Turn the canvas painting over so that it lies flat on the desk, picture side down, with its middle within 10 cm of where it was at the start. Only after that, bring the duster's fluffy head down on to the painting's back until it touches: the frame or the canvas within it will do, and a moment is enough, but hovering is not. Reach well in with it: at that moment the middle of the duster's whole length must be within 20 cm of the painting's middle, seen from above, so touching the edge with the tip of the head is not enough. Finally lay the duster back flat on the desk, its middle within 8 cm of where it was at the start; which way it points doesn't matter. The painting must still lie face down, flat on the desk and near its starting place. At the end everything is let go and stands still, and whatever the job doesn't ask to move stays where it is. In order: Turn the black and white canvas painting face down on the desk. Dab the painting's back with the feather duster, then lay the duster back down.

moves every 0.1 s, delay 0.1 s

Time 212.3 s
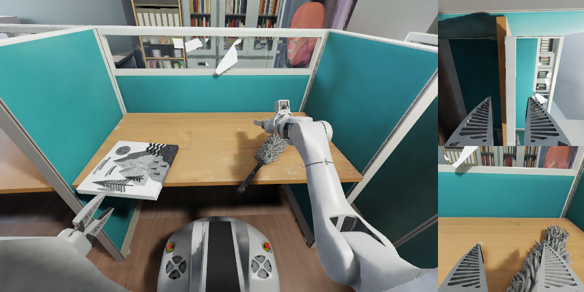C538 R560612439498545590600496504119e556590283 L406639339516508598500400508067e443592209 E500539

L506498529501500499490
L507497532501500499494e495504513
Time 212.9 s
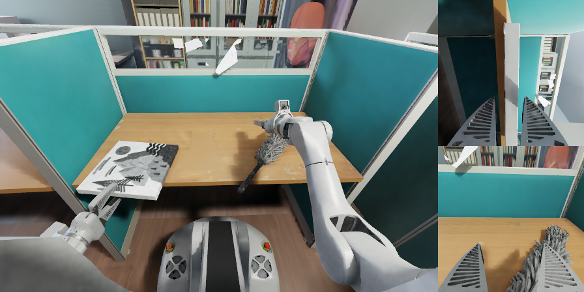C538 R560612439498545590600496504119e556590283 L408638352516508598499400508036e441594214 E500539

L499499501500500500464
L500500501500500500475
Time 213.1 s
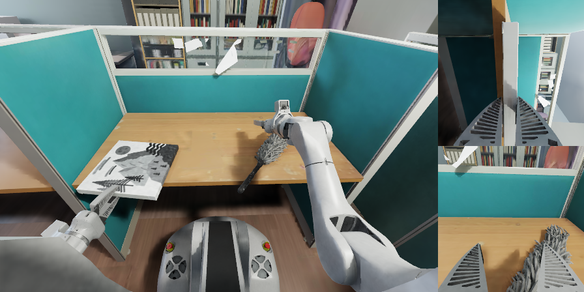C538 R560612439498545590600496504119e556590283 L408638352516508598499400508026e441594215 E500539

L500500500500500500475
L500499500500500500475
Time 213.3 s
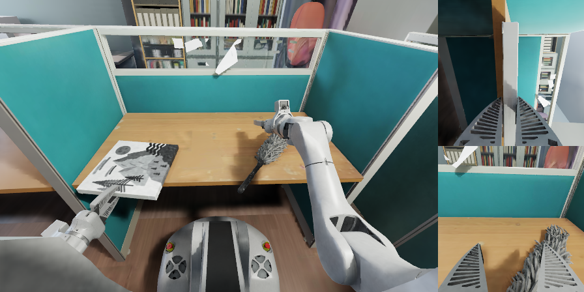C538 R560612439498545590600496504119e556590283 L408638352515508598499400508026e442594215 E500539

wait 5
L502488502501500502490
L504476504501501504490
L507459508503501511490
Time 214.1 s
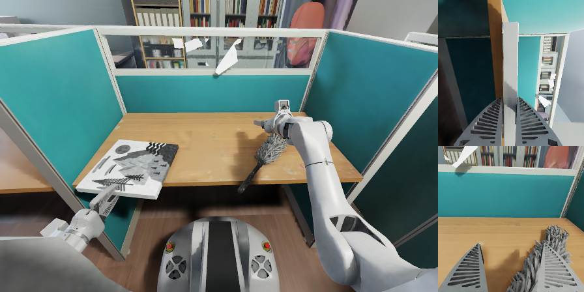C538 R560612439498545590600496504119e556590283 L408634353516508598502400508026e443594214 E500539

L509449510504501518490e507494483
L509448511505501524490e501492479
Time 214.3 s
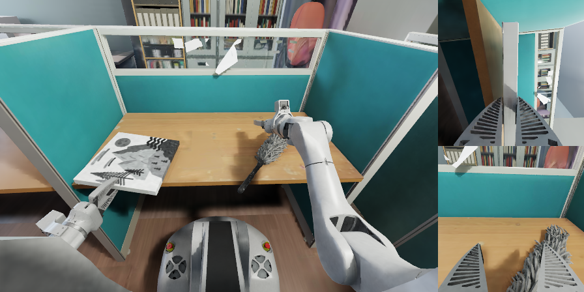C538 R560612439498545590600496504119e556590283 L411624356516508598514401506026e445593212 E500539

L507453509506501528490
L506457509506501530490
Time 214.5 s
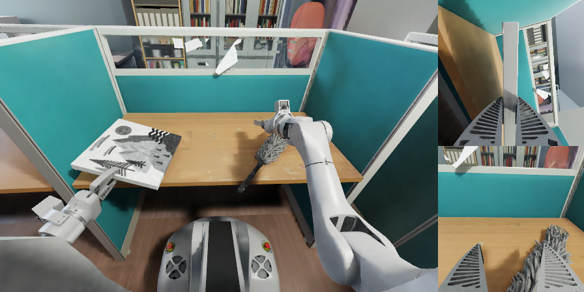C538 R560612439498545590600496504119e556590283 L412616358515509598533406503026e445592208 E500539

L507455510507502529490
L507459510506502529490
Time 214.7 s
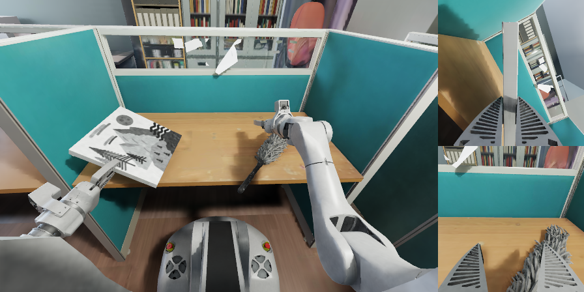C538 R560612439498545590600496504119e556590283 L414608360515509599552414500026e445591206 E500539

L508463510506502529490
L508467509506502529490
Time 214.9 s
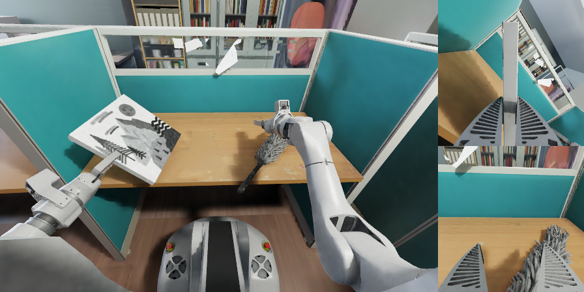C538 R560612439498545590600496504119e556590283 L415601362514509599568427497026e443590205 E500539

L508469509507502529490e481492492
L509472509507502529490e480492493
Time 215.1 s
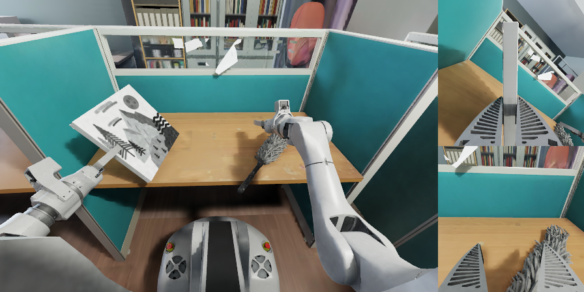C538 R560612439498545590600496504119e556590283 L417596364513509599582442494026e440589203 E500539

L509475508506503530490
L509478508506503530490
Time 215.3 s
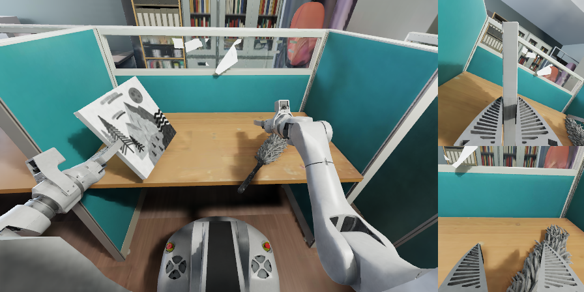C538 R560612439498545590600496504119e556590283 L418592366513509599592461492026e436587202 E500539

L510480509506503529490
L510485508506503529490
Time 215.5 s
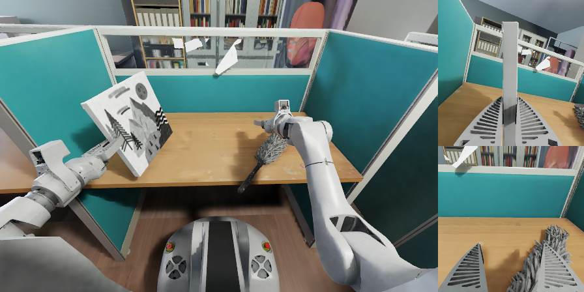C538 R560612439498545590600496504119e556590283 L419590367512509599597476490026e433586202 E500539

L510488508506503529490
L510492508506503529490
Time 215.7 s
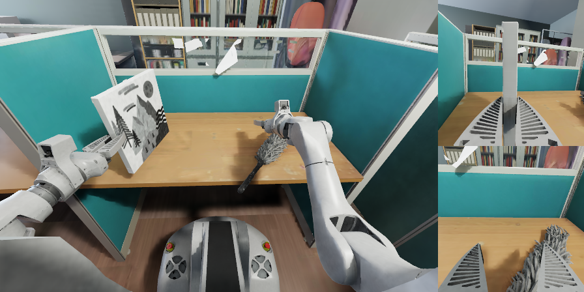C538 R560612439498545590600496504119e556590283 L420587369512509599599502488026e428585202 E500539

L510496509505503529490
L510502508505503529490
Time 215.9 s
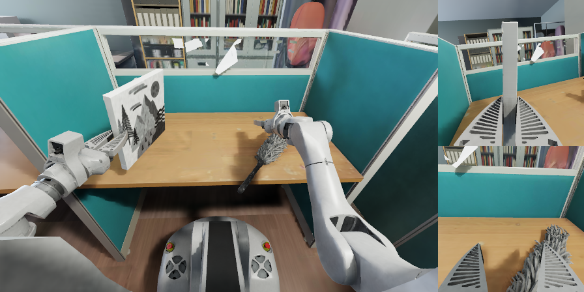C538 R560612439498545590600496504119e556590283 L421586371512509599597518487026e426584202 E500539

L510504508505504529490
L510508508505504529490
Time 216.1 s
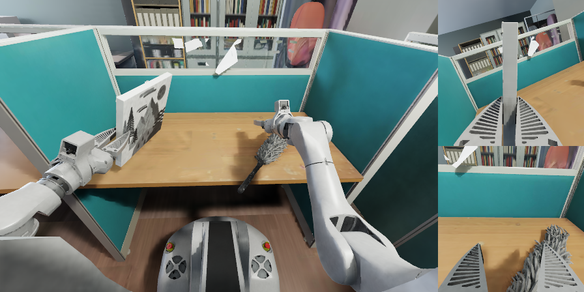C538 R560612439498545590600496504119e556590283 L422587372511509599591538486026e422582203 E500539

L510511508505504529490
L511516507505504528490
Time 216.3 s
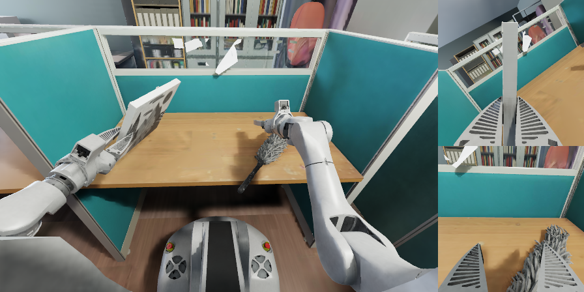C538 R560612439498545590600496504119e556590283 L423590375512509599578561485026e417580205 E500539

L510519506505504528490
L509526505504505529490
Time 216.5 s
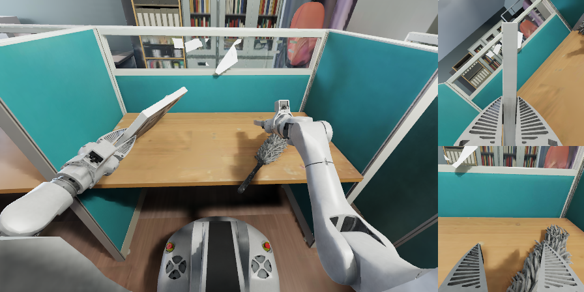C538 R560612439498545590600496504119e556590283 L424594376512509599564576486026e414579207 E500539

L509531505504505529490
L508536504504504528490
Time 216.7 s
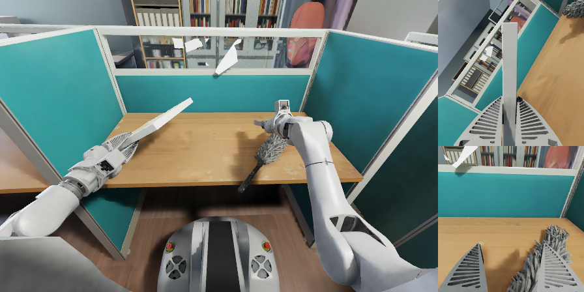C538 R560612439498545590600496504119e556590283 L425600377512509599545588486026e411578209 E500539

L508537504504504528490
L507540504503504526490
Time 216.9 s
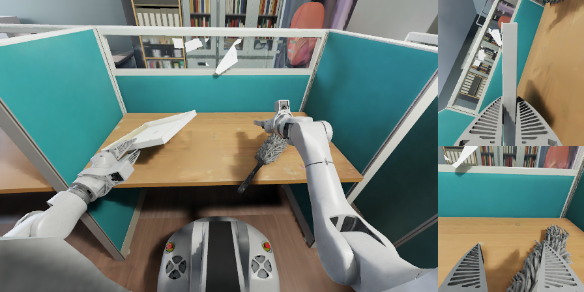C538 R560612439498545590600496504119e556590283 L426608378512510599526596487026e409578211 E500539

L506541504503504524490
L504535503502503516490
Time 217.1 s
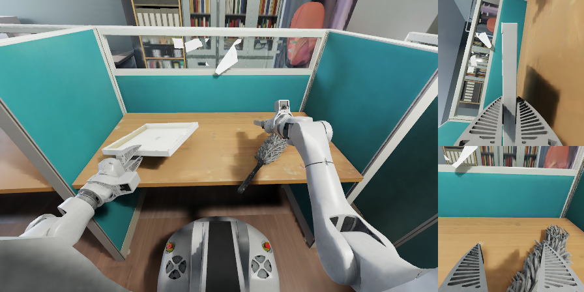C538 R560612439498545590600496504119e556590283 L427616379513511599509599488026e408578214 E500539

L500529502501501508490
L499524501498501504514
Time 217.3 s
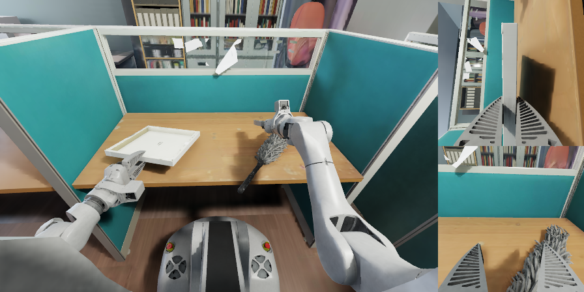C538 R560612439498545590600496504119e556590283 L427622379514511598503599489026e408578216 E500539

L499522500495501503509
L501518500490501503519
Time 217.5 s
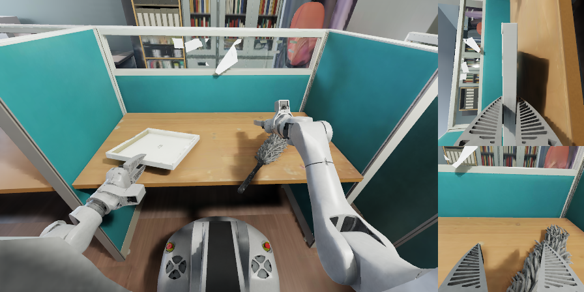C538 R560612439498545590600496504119e556590283 L427625379514513598501599487029e407579217 E500539

L502516499486500503512
L500509498486500503516
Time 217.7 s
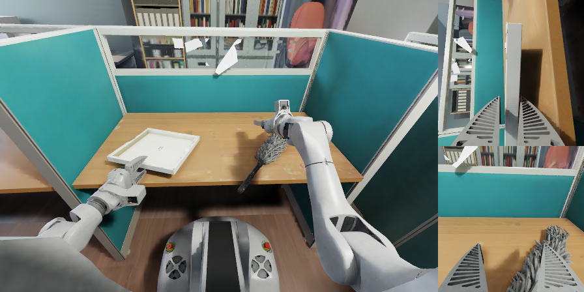C538 R560612439498545590600496504119e556590283 L427629379514524596499597476043e406578217 E500539

L499509496486500503511
L498505487488500503512
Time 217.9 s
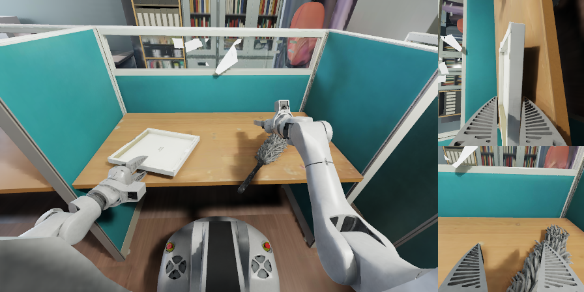C538 R560612439498545590600496504119e556590283 L427632378513534593497594466052e404576217 E500539

L497500479490500502507
L497500471491501501509
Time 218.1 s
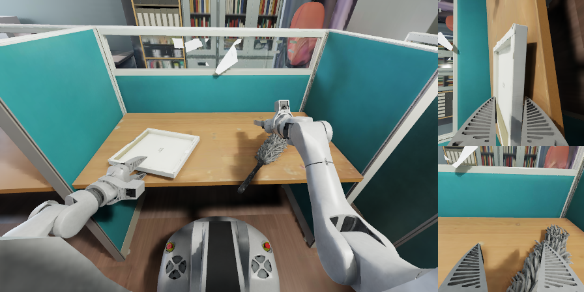C538 R560612439498545590600496504119e556590283 L426631376512539591496592461057e403575216 E500539

L497500469491501501506
L498487471495500498500
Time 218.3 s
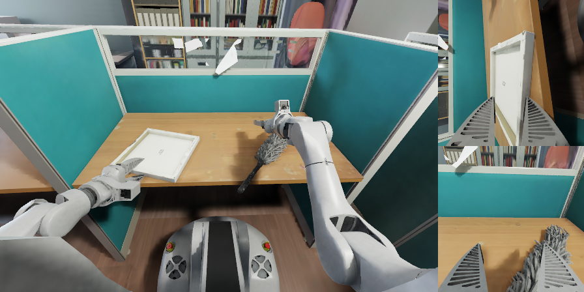C538 R560612439498545590600496504119e556590283 L425630369512545588495589455063e402571212 E500539

L499474475499500494500
L501479481500500494500
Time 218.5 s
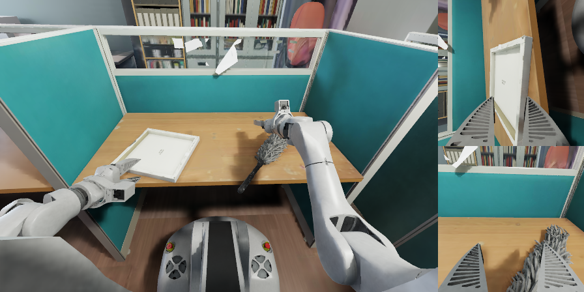C538 R560612439498545590600496504119e556590283 L423623365513544589499589455063e402568207 E500539

L504487486500501495500
L504495492
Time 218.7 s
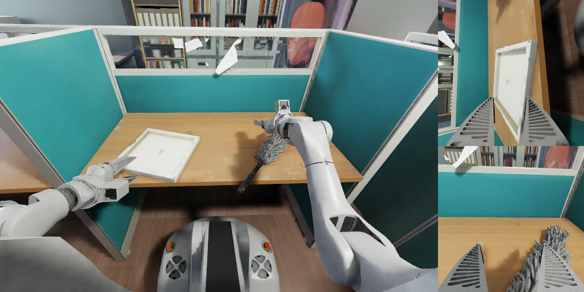C538 R560612439498545590600496504119e556590283 L424620363514544589502590456063e402566205 E500539

L504501495
L504502498
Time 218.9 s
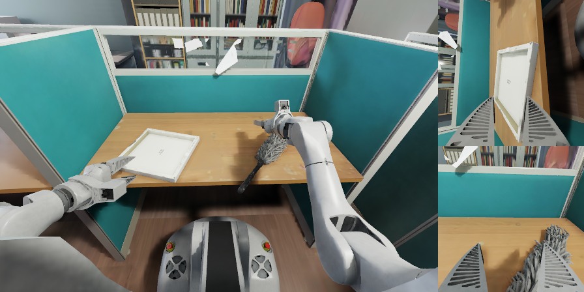C538 R560612439498545590600496504119e556590283 L424619362515544589503590456063e402565203 E500539

L504501498
L504501498
L504501499
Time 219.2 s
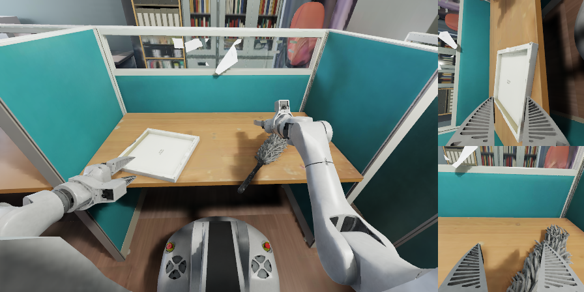C538 R560612439498545590600496504119e556590283 L424620362515544589503590456063e402565203 E500539

L502501499
hold
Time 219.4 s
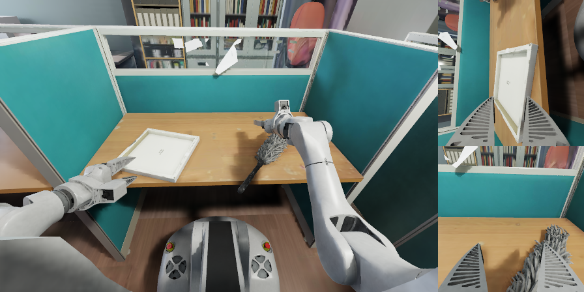C538 R560612439498545590600496504119e556590283 L424620362515544589503590455063e402565203 E500539

hold
hold
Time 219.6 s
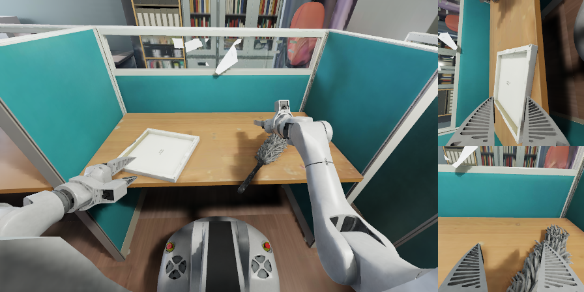C538 R560612439498545590600496504119e556590283 L425620361516544589503589455063e402565203 E500539

hold
B500496501
B500491501
B500486500
B500483500
B500480501
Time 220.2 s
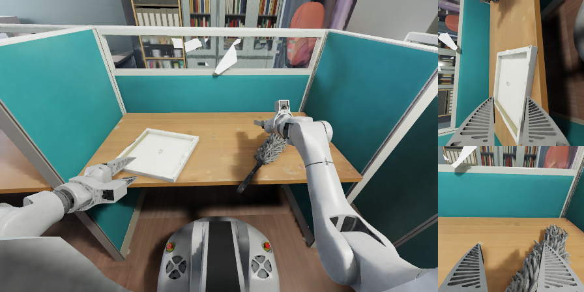C538 R561612439498545590600496504119e557590283 L426620361516544589503589455063e403565203 E500539

B500480501
B500479500
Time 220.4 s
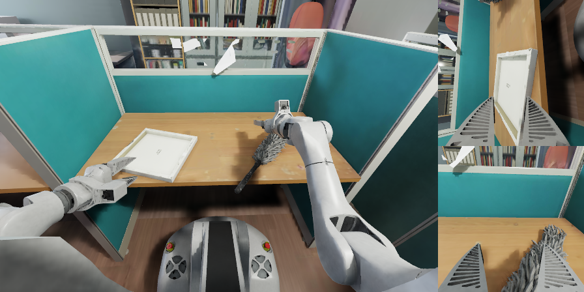C539 R564612439501545590600496501119e555590282 L426620365518544588502589455063e399565207 E500539

B500479500
B500479500
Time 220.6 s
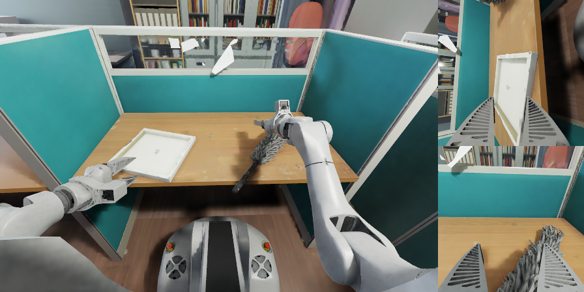C539 R561608441500545590600496502119e553586285 L424616366518544588502589455063e397561208 E500539

B500479500
B500479500
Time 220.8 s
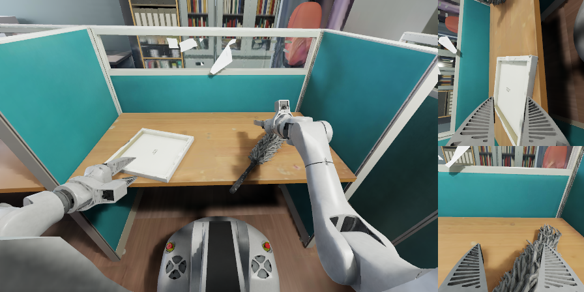C538 R563612438500545590600496501119e554589281 L425619363518544588502589455063e399565205 E500539

B500479500
B500479500
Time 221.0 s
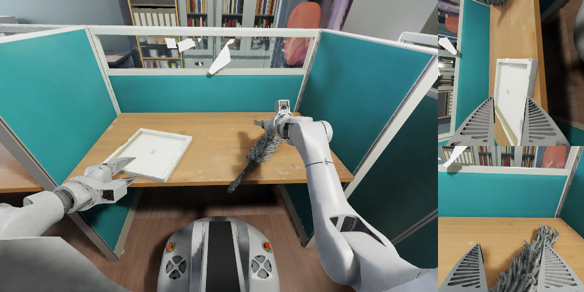C538 R564606436501545590600496501119e555584279 L426614361518544588502589455063e400559203 E500539

B500484500
B500489500
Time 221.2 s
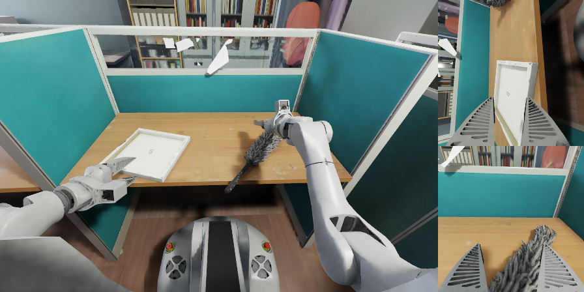C538 R562611440501545590600496501119e553588283 L424618365518544588502589455063e397564207 E500539

B500493500
hold
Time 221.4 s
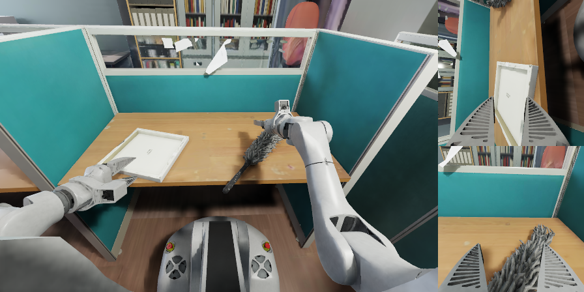C538 R562613440500545590600496502119e554591283 L424621365518544588502589455063e398566207 E500539

hold
hold
